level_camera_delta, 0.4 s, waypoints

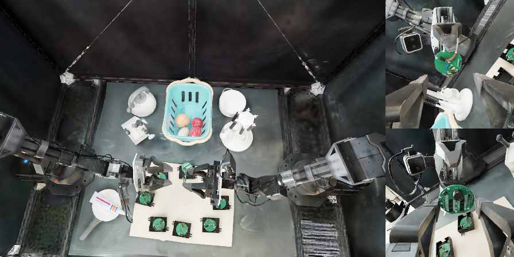R -10 748 105, -99 0 14, 12 51 85, 42. L -68 746 113, 99 1 -13, -7 86 -50, 57. Camera 959, 1 94 34, 100 -1 0

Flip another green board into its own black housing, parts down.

R500500499501500500489 L544500496499499501499
